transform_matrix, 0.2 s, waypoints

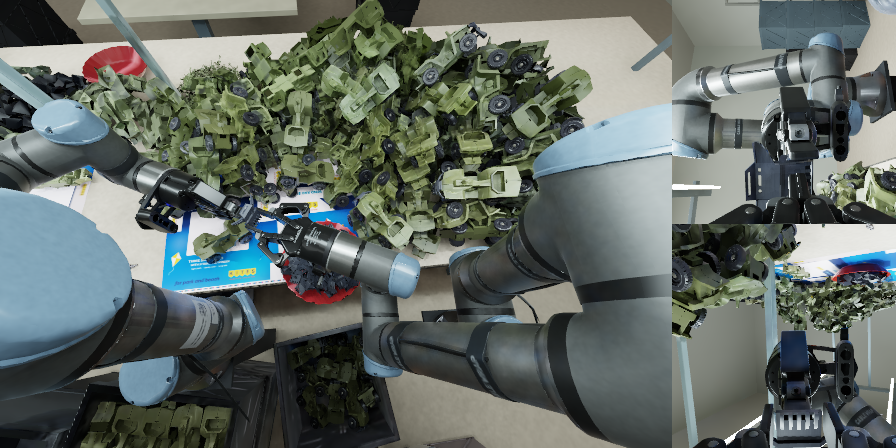R 265 142 307, 43 90 -7, -90 43 1, 37. L 277 169 313, -42 -91 0, 0 0 -100, 2. Camera 70 2 759, 37 -4 -93, -6 -100 2
right matrix: -0.040 -0.904 0.425 0.265 -0.054 0.427 0.903 0.142 -0.998 0.014 -0.066 0.307; gripper: 0.037
left matrix: -0.907 0.001 -0.420 0.277 0.420 0.005 -0.907 0.169 0.001 -1.000 -0.005 0.313; gripper: 0.002

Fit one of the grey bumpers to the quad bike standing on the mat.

right matrix: -0.040 -0.908 0.416 0.264 -0.054 0.418 0.907 0.142 -0.998 0.014 -0.066 0.307; gripper: 0.001
left matrix: -0.908 0.000 -0.420 0.277 0.420 0.005 -0.908 0.169 0.002 -1.000 -0.004 0.313; gripper: 0.025
